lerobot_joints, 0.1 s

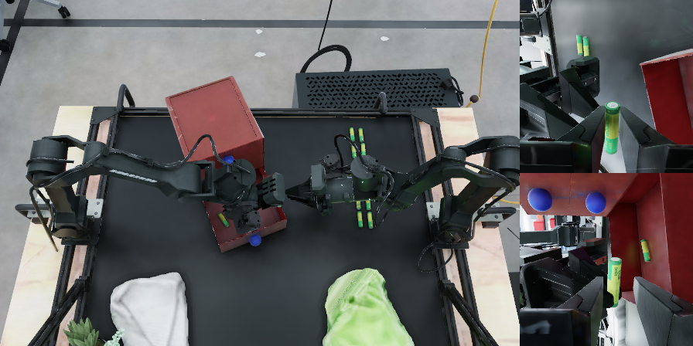R joints -14 95 20 60 -14 86, 59 -69 123, 1 97 -24, 1 -24 -97, 22. L joints 4 105 63 2 -1 94, 40 -35 123, 7 -77 -64, 1 64 -77, 9. Camera -309 -5 1037, 42 1 -91, 1 -100 -1
{"right_j1.pos": -14.2, "right_j2.pos": 94.8, "right_j3.pos": 20.2, "right_j4.pos": 59.7, "right_j5.pos": -13.9, "right_j6.pos": 85.7, "right_grip.pos": 27, "left_j1.pos": 4.5, "left_j2.pos": 104.7, "left_j3.pos": 62.9, "left_j4.pos": 2.2, "left_j5.pos": -1.5, "left_j6.pos": 93.5, "left_grip.pos": 12}

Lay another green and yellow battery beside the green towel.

{"right_j1.pos": -13.0, "right_j2.pos": 98.6, "right_j3.pos": 22.9, "right_j4.pos": 61.5, "right_j5.pos": -12.3, "right_j6.pos": 86.9, "right_grip.pos": 29, "left_j1.pos": 4.5, "left_j2.pos": 104.7, "left_j3.pos": 63.0, "left_j4.pos": 2.1, "left_j5.pos": -1.5, "left_j6.pos": 93.5, "left_grip.pos": 0}
